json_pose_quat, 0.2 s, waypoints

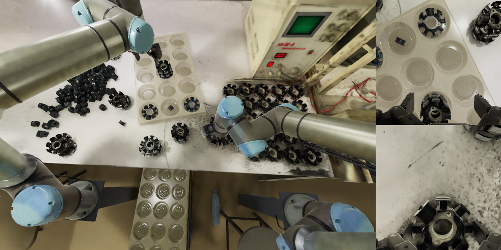R 315 -118 14, 0 0 -100, 93 37 0, 87. L 600 218 203, 0 0 -100, 24 97 0, 87. Camera 83 -1 745, 37 3 -93, 6 -100 -1
{"right": {"position": [0.315, -0.118, 0.014], "rotation": [0.000, -0.562, -0.827, -0.001], "gripper": 0.087}, "left": {"position": [0.600, 0.218, 0.203], "rotation": [0.001, 0.123, 0.992, 0.001], "gripper": 0.087}}

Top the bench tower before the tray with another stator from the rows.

{"right": {"position": [0.315, -0.118, 0.013], "rotation": [0.001, -0.561, -0.828, 0.000], "gripper": 0.048}, "left": {"gripper": 0.088}}
